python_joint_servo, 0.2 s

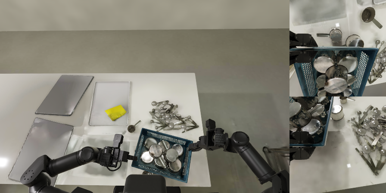R joints -61 -88 69 -110 -169 54 -52, 318 -281 158, -3 43 -90, -21 -88 -42, 6. L joints -56 73 -67 -143 151 29 59, 256 69 160, 5 -46 -89, -22 -87 44, 8. Camera 75 -23 1293, 48 3 -88, 1 -100 -2
right.servo_j([-1.066, -1.542, 1.204, -1.922, -2.947, 0.942, -0.915])
right.gripper.move(0.006)
left.servo_j([-0.975, 1.271, -1.170, -2.500, 2.643, 0.514, 1.028])
left.gripper.move(0.008)

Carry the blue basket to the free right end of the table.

right.servo_j([-1.075, -1.517, 1.197, -1.770, -2.932, 1.108, -0.895])
right.gripper.move(0.000)
left.servo_j([-0.903, 1.150, -1.176, -2.573, 2.588, 0.327, 1.140])
left.gripper.move(0.000)
